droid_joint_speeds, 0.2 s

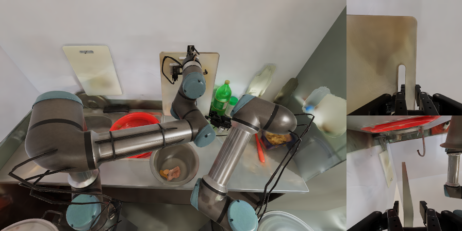R joints 59 -39 84 -5 -35 -205, 547 -226 195, 6 93 37, -99 0 16, 43. L joints 25 -78 91 -172 -26 68, 598 -97 559, 99 0 -16, 16 5 99, 21. Camera -111 -42 928, 66 2 -75, 3 -100 1

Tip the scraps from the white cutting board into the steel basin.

[-0.08, 0.03, -0.04, -0.06, -0.07, 0.09, 0.49, 0.02, 0.03, -0.01, -0.04, -0.02, 0.02, 1.00]
